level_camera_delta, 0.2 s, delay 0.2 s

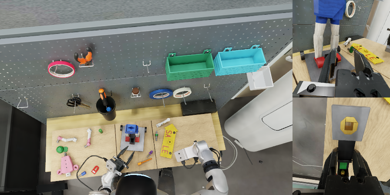R 247 1168 144, 0 100 -2, -26 2 97, 26. L -70 1132 156, 61 -9 79, 79 1 -61, 34. Camera 1257, 1 93 36, 100 -1 0

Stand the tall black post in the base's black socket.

R479484498523507516474 L519484495516515521509
